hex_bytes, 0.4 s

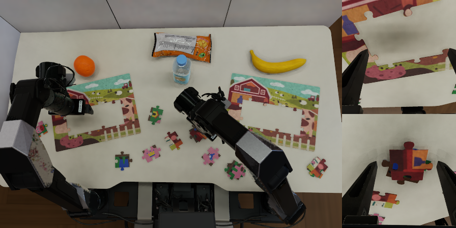R 62 818 110, -1 100 0, 74 1 -67, 71. L -358 783 160, 0 100 0, 100 0 -1, 95. Camera 849, -5 98 19, 100 5 0

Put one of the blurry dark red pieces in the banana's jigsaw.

8067FF8058008008004418017FC80080080080006E
